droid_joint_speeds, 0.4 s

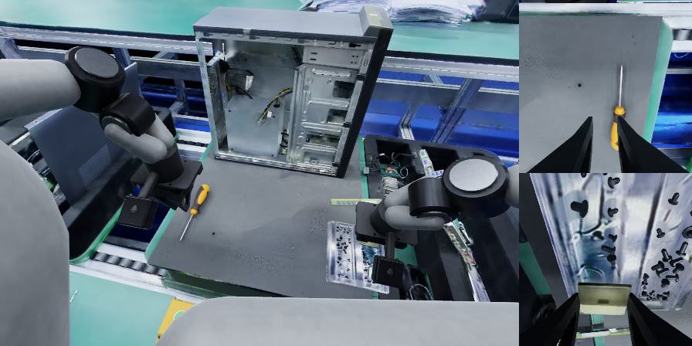R joints -73 69 -98 -125 -54 -10 -51, 355 -173 33, 24 -5 -97, 21 98 0, 38. L joints -66 74 -66 -116 -45 -64 -51, 364 212 120, -1 -4 -100, 20 98 -4, 20. Torso joints 659. Base. Camera 61 55 507, 71 1 -70, 2 -100 0

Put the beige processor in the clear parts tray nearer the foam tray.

[0.01, -0.01, 0.00, 0.01, -0.01, 0.01, 0.00, 0.69, 0.00, 0.02, 0.05, 0.07, -0.04, -0.10, 0.04, 0.77, 0.000, 0.000, 0.000, 0.000]
